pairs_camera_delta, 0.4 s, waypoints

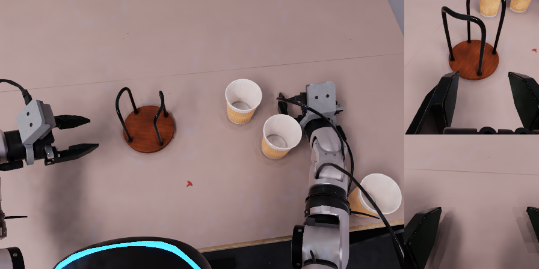R 211 -86 755, -10 -71 70, 99 -14 0, 82. L -203 -1 631, 83 -16 54, 41 83 -38, 49. Camera 678, 0 -40 -92

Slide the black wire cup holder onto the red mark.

L: position x=+57 y=-14 z=+30 rotation rx=-0.1 ry=-0.3 rz=+0.0 grip=-22
